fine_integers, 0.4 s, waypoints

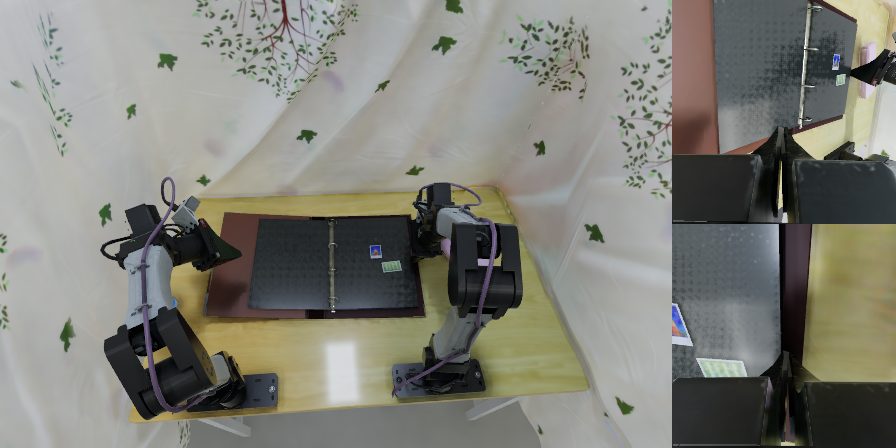R 311 -233 20, 32 16 -94, -5 -98 -19, 0. L 274 213 170, 56 -58 -60, -1 -72 69, 0. Camera -169 -17 908, 56 -1 -83, -6 -100 -3
31104,-23337,1959,-29258,1213,-4666,0,27399,21350,16968,22908,2653,7041,0

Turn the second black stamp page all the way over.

30795,-21944,4221,-29296,1291,-5006,0,26803,8898,19996,21479,3275,6576,0
